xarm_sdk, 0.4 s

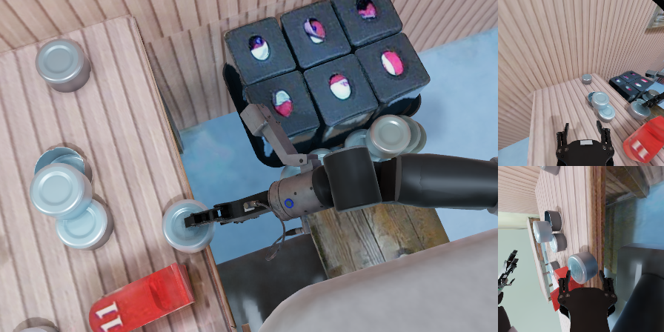R 253 95 43, 11 75 -65, -8 -64 -76, 70. L 262 435 185, 77 -28 -57, -36 -93 -3, 70. Camera 128 73 862, 22 -8 -97, -32 -95 0
right.set_servo_cartesian([253.0, 94.5, 43.4, -130.4, -0.8, -7.6])
right.set_gripper_position(850)
left.set_servo_cartesian([262.0, 434.9, 185.1, -176.7, -55.2, -23.9])
left.set_gripper_position(850)

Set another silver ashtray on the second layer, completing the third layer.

right.set_servo_cartesian([250.2, 92.5, 32.3, -120.0, -0.3, -8.5])
right.set_gripper_position(844)
